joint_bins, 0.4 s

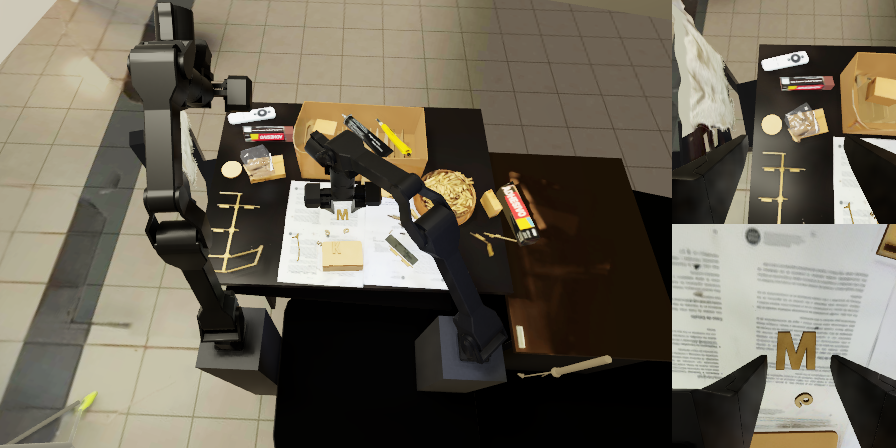R joints 43 136 118 -74 0 39, 327 32 28, -4 -3 -100, 7 -100 3, 43. L joints 5 102 131 -86 1 3, 392 303 334, 55 2 -84, 3 -100 0, 67. Camera -180 35 934, 46 1 -89, 4 -100 1

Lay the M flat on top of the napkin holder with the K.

128 128 122 134 128 128 130 128 128 128 128 128 128 198
